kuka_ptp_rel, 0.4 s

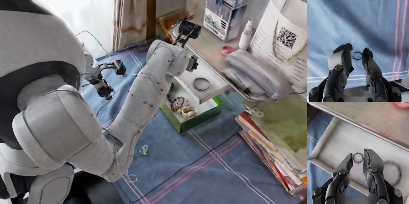R joints -67 -96 71 -111 -86 -6 78, 499 -28 261, 68 37 -63, 46 -89 -3, 20. L joints 91 -50 -51 -123 58 40 -66, 255 169 43, 29 -11 -95, -14 -99 7, 17. Camera -24 -572 920, 37 53 -77, 83 -56 1

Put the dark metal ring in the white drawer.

R: PTP_REL {A1 2.56, A2 1.71, A3 -1.00, A4 3.45, A5 1.59, A6 1.25, A7 0.13}
R: GRIP(0.0)
L: PTP_REL {A1 -0.29, A2 -1.26, A3 1.61, A4 -2.43, A5 8.49, A6 2.31, A7 -6.14}
L: GRIP(0.0)
